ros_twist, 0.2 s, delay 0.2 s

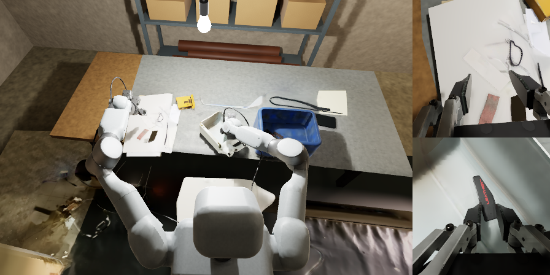R 725 -56 19, 47 1 -88, 2 -100 0, 22. L 761 455 143, 50 -4 -87, -9 -100 0, 50. Camera -115 38 1240, 55 2 -84, 3 -100 -1

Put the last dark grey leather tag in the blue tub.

right_twist: {linear: {x: -0.048, y: -0.020, z: 0.219}, angular: {x: 0.02, y: 0.00, z: 0.01}}
right_gripper: {position: 0.000}
left_twist: {linear: {x: 0.000, y: -0.003, z: -0.001}, angular: {x: 0.01, y: 0.00, z: 0.00}}
left_gripper: {position: 0.051}
